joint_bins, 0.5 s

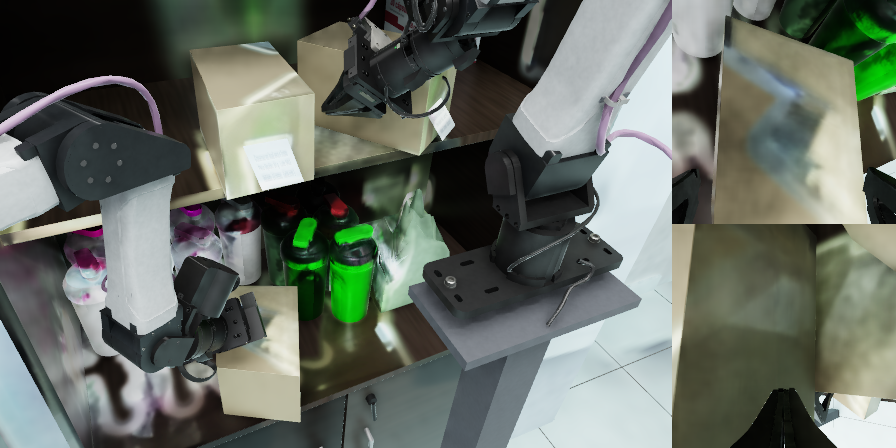R joints -1 74 24 3 -32 22, 297 -228 526, 58 52 -63, 4 -79 -62, 0. L joints -58 175 75 55 -16 -44, 288 -62 188, 59 -44 -68, -25 -90 36, 86. Camera -287 29 830, 72 -33 -61, -40 -92 3

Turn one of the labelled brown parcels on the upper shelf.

128 128 128 128 128 128 0 119 81 88 97 130 186 240
